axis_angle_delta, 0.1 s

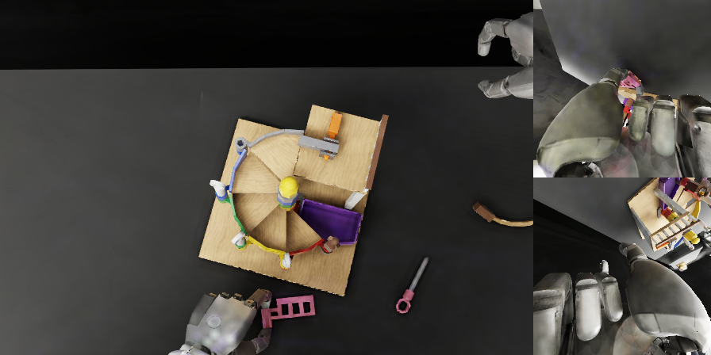R 582 -269 250, 2 26 -97, -100 6 0, 39, tips -52 -70 198, -48 -118 197, -26 -77 96, -8 -80 90, 10 -86 79. L 227 36 11, 4 -45 -89, 100 9 1, 28, tips -47 77 193, -46 114 194, -25 79 99, -6 81 93, 14 87 84. Camera 260 33 1030, 20 0 -98, 2 -100 0

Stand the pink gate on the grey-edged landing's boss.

right position: 0.0 0.0 0.0; rotation: -0.37 -0.12 -0.92 0.1; gripper: 4.0; thumb: 0.0 0.0 0.0; index: 0.0 0.1 0.0; ring: 0.0 0.0 0.0; little: 0.0 0.0 0.0
left position: 0.1 0.4 0.3; rotation: -0.09 0.95 -0.31 0.1; gripper: 0.0; middle: 0.0 0.0 0.0
